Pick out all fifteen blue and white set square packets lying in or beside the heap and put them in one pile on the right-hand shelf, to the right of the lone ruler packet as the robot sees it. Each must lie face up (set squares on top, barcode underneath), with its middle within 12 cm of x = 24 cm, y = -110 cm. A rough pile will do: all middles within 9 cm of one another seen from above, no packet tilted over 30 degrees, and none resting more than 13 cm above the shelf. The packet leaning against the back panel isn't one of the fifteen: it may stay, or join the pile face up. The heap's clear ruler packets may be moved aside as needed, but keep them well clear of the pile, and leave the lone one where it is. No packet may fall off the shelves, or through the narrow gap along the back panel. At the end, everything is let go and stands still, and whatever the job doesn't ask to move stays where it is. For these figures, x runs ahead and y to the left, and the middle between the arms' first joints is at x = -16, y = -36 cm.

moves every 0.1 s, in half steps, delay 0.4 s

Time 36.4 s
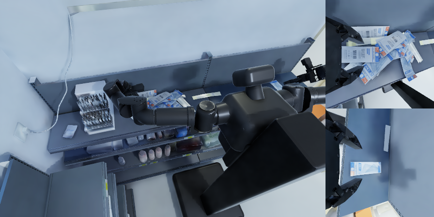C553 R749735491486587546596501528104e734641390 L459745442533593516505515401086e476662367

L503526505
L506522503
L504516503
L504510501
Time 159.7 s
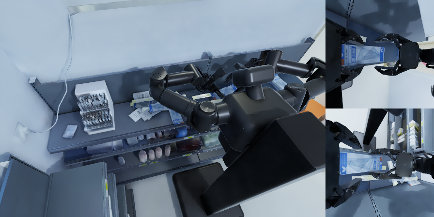C553 R617723458450585486472500596104e721660427 L612725457572567518526498403076e494659407

R500502502500500500480
R500502502500502500488
R500502500500502500488
R500502500500500500488
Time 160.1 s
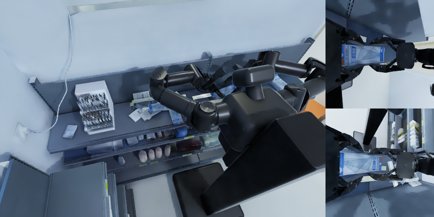C553 R616724458451586485472500596075e720661428 L612725457572567518526498403076e494659407

hold
L500496500502502500528
L498496500500502500528
L498494500500500500523
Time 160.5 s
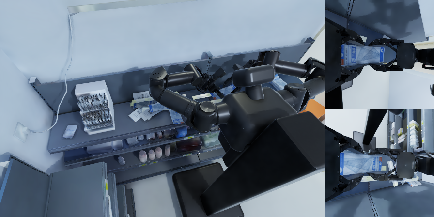C553 R616724458451586485472500596075e721661428 L612725457572567518526498403076e494659407

L496496499500500500510
R523482506 L486470497
R545464512 L476444496
R567448524 L467416500
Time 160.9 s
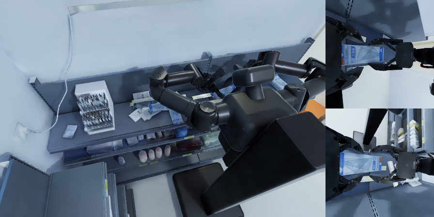C553 R616724458451586485472500596075e721660428 L612724456573567517525498403100e493658406

R575440526 L464404499
R547460521 L475438504
R516484513 L488478508
L494504499
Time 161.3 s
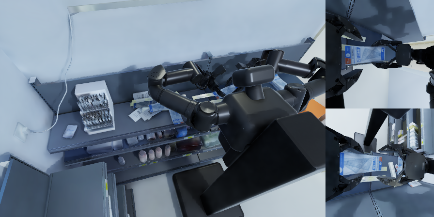C553 R626717459451586484471501596075e724657423 L608712455573567516524496403103e491654404

L494504499
L494504499
L494504499
L498502500
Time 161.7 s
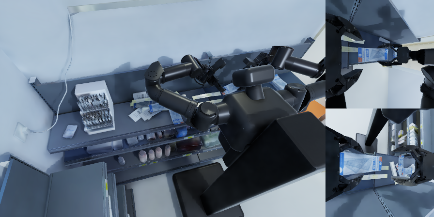C553 R629714461451586485472500596075e727655418 L607706455573566517525498403103e489650402

L498502500
hold
hold
hold
hold
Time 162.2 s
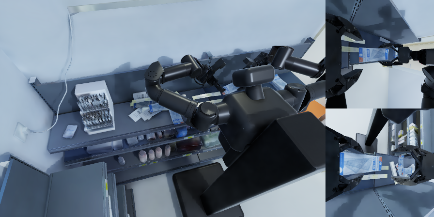C553 R630714461451586485472500596075e728654417 L606707455572567517525498403103e489650401

R507504507498506502490e503498494
R525516529493520507490e510496479
R558534563487542514490e517492460
R601550594483564517490e525488442
R656564616484584519490e525482427
R717568627491598517490e526478415
R785570619496610511490e520476410
R690544563499566504490e510486445
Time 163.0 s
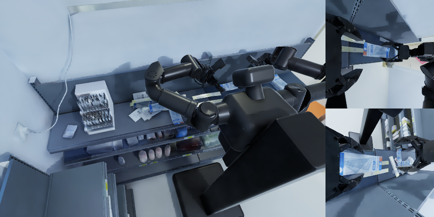C553 R639718473439579494498506600075e730653410 L606707455572567517525498403103e489650401

R719540536503566496490e508486447
R783526531511586496490e506480434
R732526508503566492490e503484448
R699516479503552492490e501488460
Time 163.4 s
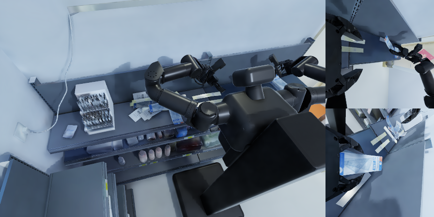C553 R684729495440574532557511581075e734649396 L606707455572567517525498403103e489650401

R704502476510554492490e499488461
R692504464504548487490e499488463
R573506479499520494490e499496486
R509504496
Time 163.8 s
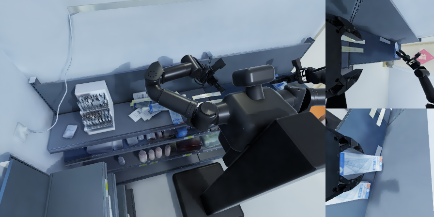C553 R725731499461571559587506549075e735646386 L606707455572567517525498403103e489650401

hold
R498504500
R498504498
hold
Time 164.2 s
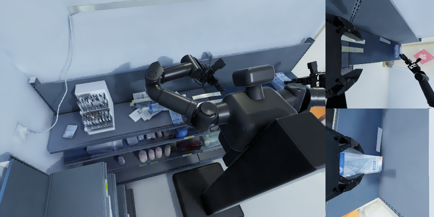C553 R750732495479571567595500530075e735644381 L606707455572567517525498403103e489650401

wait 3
L492500509502498500500e498498498
L471502527502496500500e490498486
L438502552504494499500e479500468
L397504575509490497500e469502450
L360514578510488500500e462502432
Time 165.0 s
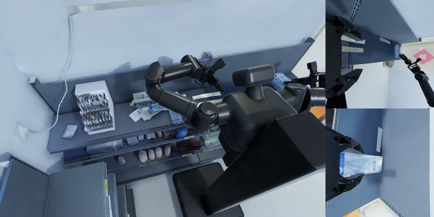C553 R750732495479572567595500530075e735644381 L605707456572567518525498403103e488650400

L325526568509490506500e459504421
L299538545506492511500e463506414
L279550517503492515500e466510406
L272562481496496520500e471514401
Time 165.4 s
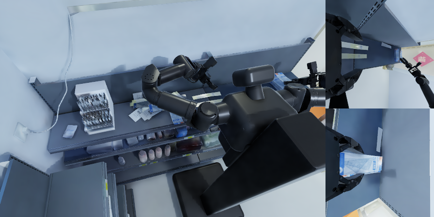C553 R750732495479572567595500530075e735644381 L588708467572566523528503404103e484650392

L274572445490498523500e479516405
L291576417486498522500e484516408
L317574398482500521500e491518415
L354562398483500517500e496516430
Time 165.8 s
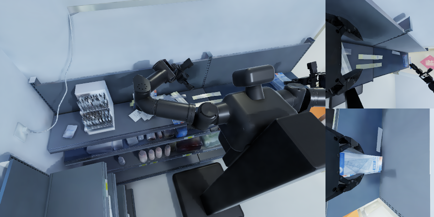C553 R750732495479572567595500530075e735644381 L545719469564573525528508404103e477652375

L396548414484500511500e499512449
L437528444489500506500e501508470
L475508481e500502488
L494502497
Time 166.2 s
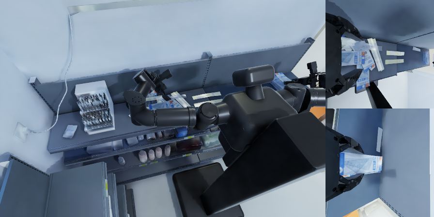C553 R750732495479572567595500530075e735644381 L509734450551585514525501403103e475655360

hold
L499498504
L499498504
hold
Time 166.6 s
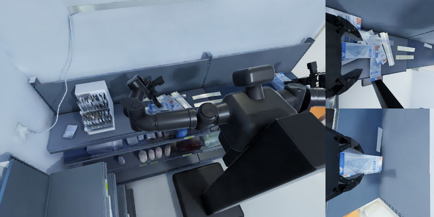C553 R750732495479572567595500530075e735644381 L501738442549587509525496403103e475656354

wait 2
L501508506502500500483
L501518508502500500483
R501502506 L503528507498500500486
R502506511 L503530507498502500493
R504508513 L503530509
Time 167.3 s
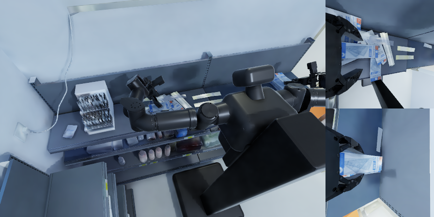C553 R750732495479572567595500530075e735645382 L501738444549587511525497403100e475656355

R503506509 L501524504
R503508515 L501524504
R506514521 L501526506
R506518525 L501528504
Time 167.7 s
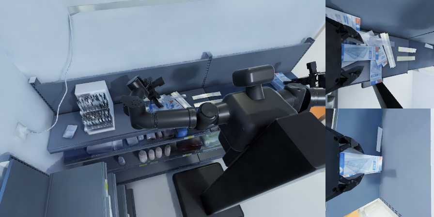C553 R750733496480572567596500530075e735645383 L501743446549586510525498403086e475656358

R503512517 L502520502
R501512516 L502516500
R504514521 L502516500
R504518525 L500518498
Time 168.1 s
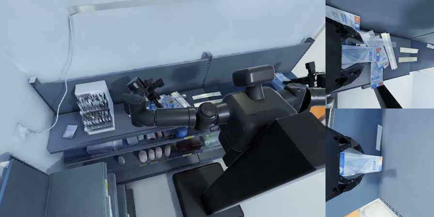C553 R751736500480572567596500529075e735647387 L501748447549586510524497403086e475657362

R503512517 L501514496
R502512513 L501514496
R503516515 L502514498
R502522513 L502512498
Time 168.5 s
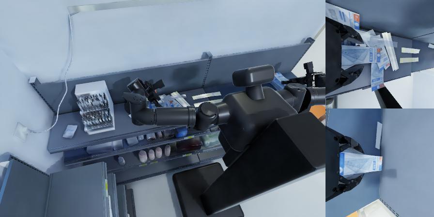C553 R752739503480572567596500529075e735650391 L501750448549586510524497403086e475657364

R501524508 L502510498
R500520502 L500504498500502498494
R500514500 L500500498500502498494
R502506500500498500529 L501500496498500500477
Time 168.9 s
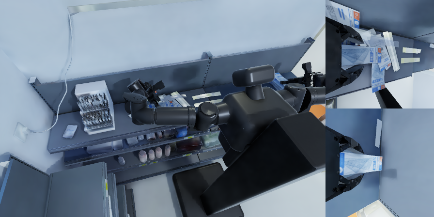C553 R752742506480571567596500529075e735651394 L501752447549586510524497403086e475658364

R502500500502498500529 L501498496498500500480
R500496500502500500524 L500498498498500500485
R500496498500500500511 L500500500500500500487
R500488500 L500492500500500500487
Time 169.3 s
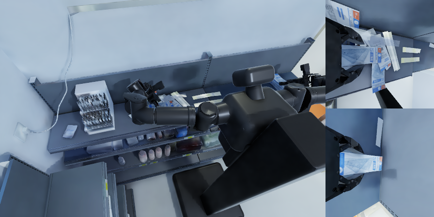C553 R752745506479572567595500530078e734652396 L501752447550586510524497403077e475658365

R500480502 L500482500500500500487
R498462500 L498462500
R496448497 L498448500
R492430478 L498434502
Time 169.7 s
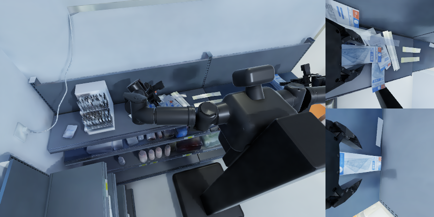C553 R752744505479571567595500530104e735652395 L501751447550586509524497403076e475657364

R486422457 L500426500
R486420441 L500422498
R483422436 L500422498
R491454462 L498454500
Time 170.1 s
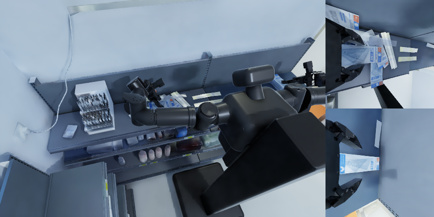C553 R751735503479572567595500530104e735648389 L501743447550586508523496403076e475656361

R496484489 L497482504
R494500501
hold
hold
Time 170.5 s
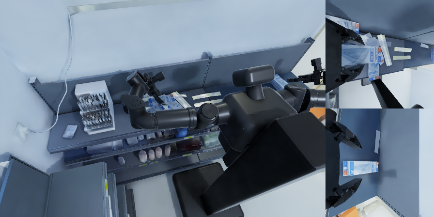C553 R750722492479571567596500529104e734642377 L501730446550586510524497403076e475655357

hold
hold
L512498510e501498506
L548492539505502497490e501494531
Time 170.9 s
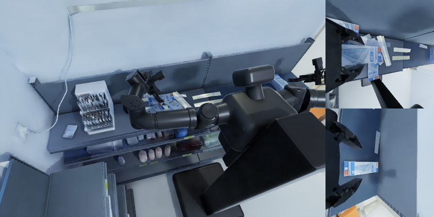C553 R749722492479571567595500530104e734641375 L501730447550586510524497403076e475654358

L602486576512508492490e503488564
L655484597512512488490e509484595
L703484600511512484490e521486620
L745488585509514481490e534492634
L773494554504516480490e550502639
L785500519498518479490e564510640
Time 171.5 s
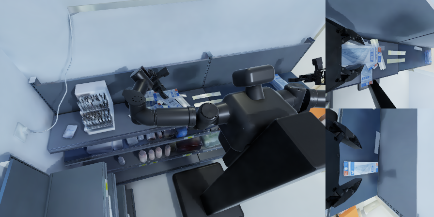C553 R749722492479571567595500530104e734641375 L518727460555582515523503403076e476653368

L779504484494516479490e574518627
L752504454491514482490e578524610
L713502437490514486490e574524587
L662500438492512488490e562522564
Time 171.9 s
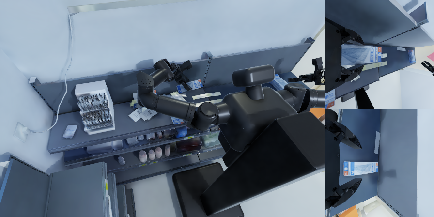C553 R749722492479571567595500530104e734641375 L576724474569571514516504401076e486653395

L598502455495508493490e540514538
L541504477e518508515
L512502492
L505500497
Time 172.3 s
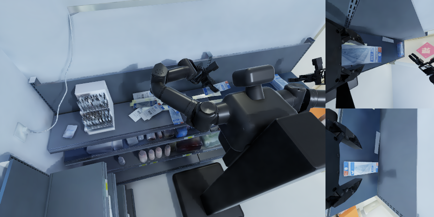C553 R749722492479571567595500530104e734641375 L611723466575566506510497401076e496656410

L505500497
L502500498
L502500498
L502500498
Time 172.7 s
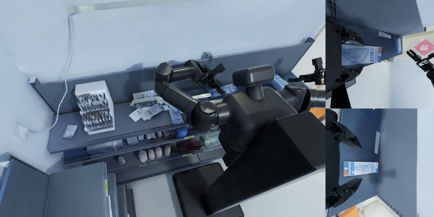C553 R749722492479571567595500530104e734642377 L616724463576565504508497400076e500657413

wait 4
R471504505498494502500e501502506
R391510521493474507500e504510525
R285512532488446510500e507522550
R203500523486422510500e505530572
R166482490487408506500e502532588
R295478487495442503500e498520555
R308468461498440498500e495518560
R282464422497422485500e487520583
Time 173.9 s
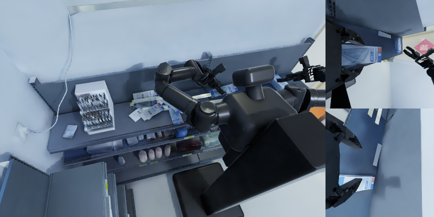C553 R712725495456575548580509560104e735644384 L616724463576565504508496400076e500657413

R248442397503406482500e479524604
R315442399510418479500e473518595
R367446413514434480500e471510580
R412458437515454482500e475504560
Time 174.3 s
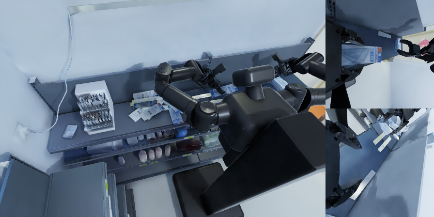C553 R665721485441579516540511591104e733649398 L616724463576565504508496400076e500657413

R452472463512472490500e483502536
R480488486507488497500e494502511
R496498497
hold
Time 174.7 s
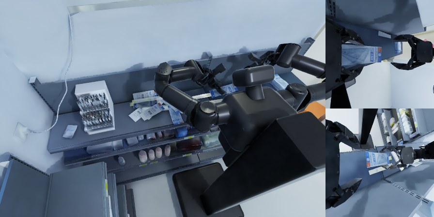C553 R636711467452588496495502600104e729652414 L616724463576565504508496400076e500657413

hold
hold
R496506501
R490512500
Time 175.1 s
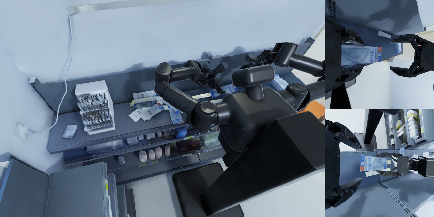C553 R633710465453588495489500599104e728652417 L616724463576565504508496400076e500657413

R482518497
R479522494
R481520494
R481520494
R479522494
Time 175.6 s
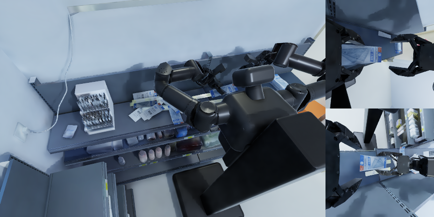C553 R632712465453588496490499599104e727653419 L616724463576565504508496400076e500657413

R481520494
R481520494
R480522496
R483522495
